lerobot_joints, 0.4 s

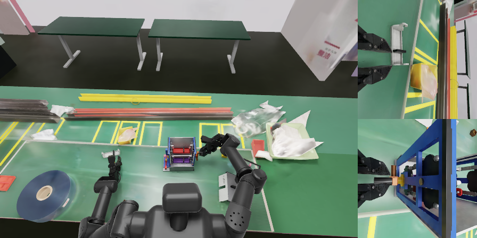R joints -77 -30 -92 43 153 1 72, 542 -153 148, -3 50 -86, 100 6 0, 18. L joints 10 41 7 -97 47 26 19, 505 528 71, 81 30 -50, 30 -95 -7, 31. Camera -105 0 1324, 64 2 -77, 4 -100 1
{"right_j1.pos": -77.3, "right_j2.pos": -29.7, "right_j3.pos": -92.1, "right_j4.pos": 43.0, "right_j5.pos": 152.6, "right_j6.pos": 1.2, "right_j7.pos": 71.6, "right_grip.pos": 17, "left_j1.pos": 10.0, "left_j2.pos": 40.7, "left_j3.pos": 7.2, "left_j4.pos": -97.5, "left_j5.pos": 46.7, "left_j6.pos": 26.2, "left_j7.pos": 18.8, "left_grip.pos": 29}

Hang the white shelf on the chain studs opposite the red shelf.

{"right_j1.pos": -77.3, "right_j2.pos": -29.7, "right_j3.pos": -92.1, "right_j4.pos": 43.0, "right_j5.pos": 152.6, "right_j6.pos": 1.2, "right_j7.pos": 71.6, "right_grip.pos": 9, "left_j1.pos": 7.7, "left_j2.pos": 42.1, "left_j3.pos": 7.8, "left_j4.pos": -90.5, "left_j5.pos": 47.3, "left_j6.pos": 23.8, "left_j7.pos": 11.6, "left_grip.pos": 30}
